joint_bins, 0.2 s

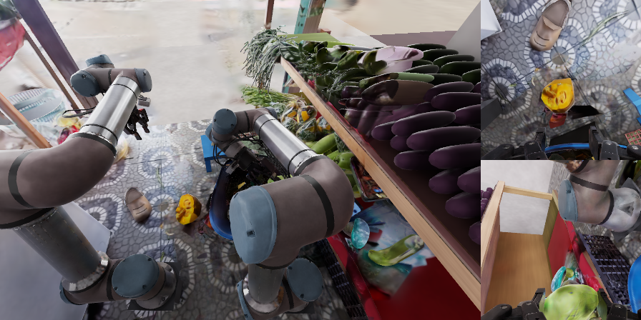R joints 109 -79 94 -41 -123 73, 289 -176 549, -54 -76 -37, 18 32 -93, 61. L joints 96 -75 76 -79 -103 113, 533 387 551, -19 -25 -95, 95 -28 -12, 52. Camera -111 -40 1163, 64 -1 -77, 2 -100 3

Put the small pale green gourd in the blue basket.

121 147 127 95 130 114 67 128 128 128 128 128 128 153
